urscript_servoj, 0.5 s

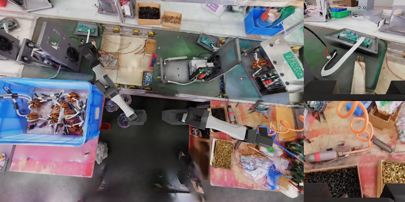R joints -109 76 78 -54 -8 -15, -91 -501 217, -6 -62 -78, -100 4 4, 30. L joints 35 140 107 16 13 3, 580 553 91, 90 34 -28, 36 -93 1, 25. Camera 40 84 898, 12 -4 -99, 0 -100 4
servoj([-1.9063, 1.3254, 1.3609, -0.9476, -0.1470, -0.2605]) # right
rq_move(151) # right
servoj([0.6048, 2.4451, 1.8760, 0.2790, 0.2284, 0.0548]) # left
rq_move(168) # left

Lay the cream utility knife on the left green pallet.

rq_move(152) # right
servoj([0.6054, 2.3918, 1.8716, 0.2310, 0.2212, 0.0534]) # left
rq_move(75) # left
